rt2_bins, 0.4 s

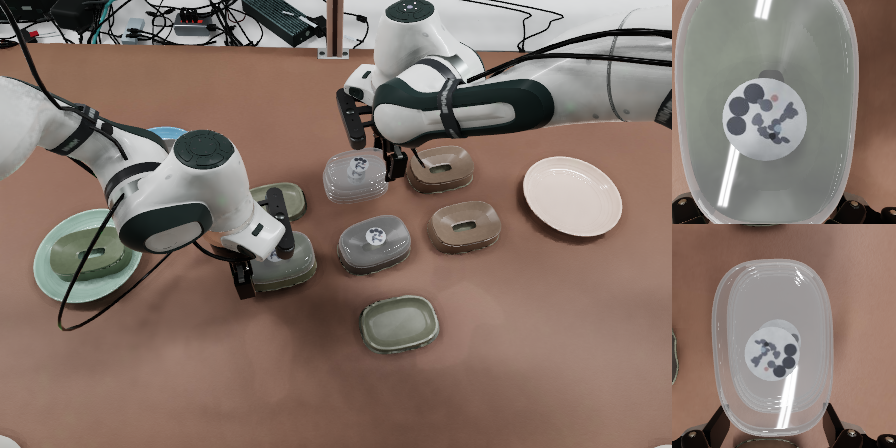R 590 -101 52, 0 1 -100, 97 25 0, 79. L 355 165 17, -1 0 -100, -97 -26 1, 82. Camera 0 0 802, 51 0 -86, 1 -100 1

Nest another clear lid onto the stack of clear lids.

0 126 127 122 128 128 128 52 127 129 124 128 128 128 48
